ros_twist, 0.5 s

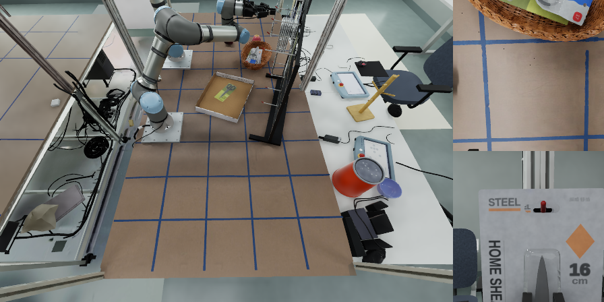R 702 76 482, 97 -24 0, -24 -97 0, 16. L 469 371 354, 0 0 -100, 0 -100 0, 87. Camera 433 -1113 997, -1 48 -87, 100 -1 -1

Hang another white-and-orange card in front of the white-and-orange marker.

right_twist: {linear: {x: 0.040, y: -0.011, z: -0.005}, angular: {x: 0.00, y: -0.01, z: -0.02}}
right_gripper: {position: 0.000}
left_twist: {linear: {x: 0.000, y: 0.000, z: 0.000}, angular: {x: 0.00, y: 0.00, z: 0.00}}
left_gripper: {position: 0.087}
